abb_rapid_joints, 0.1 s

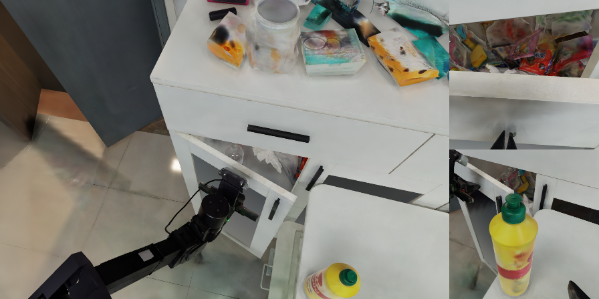R joints 35 14 46 -53 15 4, 162 -250 229, 87 30 -38, 33 -94 1, 87. L joints -38 113 64 29 -15 -4, 469 4 71, 86 -34 -38, -38 -93 -2, 0. Camera 153 -10 788, 50 9 -86, 17 -99 0
T_ROB_R: MoveAbsJ [35.2,13.7,45.7,-53.4,15.0,4.1], vmax, fine, tool0;
T_ROB_R: g_MoveTo 87.4;
T_ROB_L: MoveAbsJ [-37.6,113.4,64.5,28.6,-14.6,-3.5], vmax, fine, tool0;
T_ROB_L: g_MoveTo 0.0;

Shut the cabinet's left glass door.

T_ROB_R: g_MoveTo 87.8;
T_ROB_L: MoveAbsJ [-37.8,120.5,73.5,29.4,-14.2,-3.4], vmax, fine, tool0;
